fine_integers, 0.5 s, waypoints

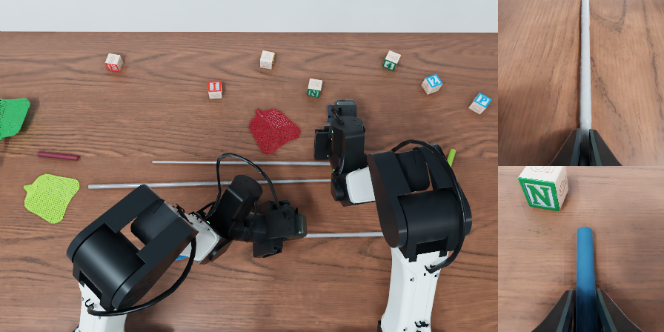R 490 -188 13, 84 2 -55, 2 -100 0, 17. L 238 -98 17, 3 -84 -54, -100 -2 -1, 9. Camera 3 -16 893, 41 2 -91, 1 -100 -2
48992,-18835,1334,-27543,-317,-14885,1675,23788,-9783,1707,16329,-16059,9122,866

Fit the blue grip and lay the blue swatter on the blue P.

48973,-18748,1389,-27487,-474,-14850,287,23788,-9783,1707,16236,-16133,8967,0
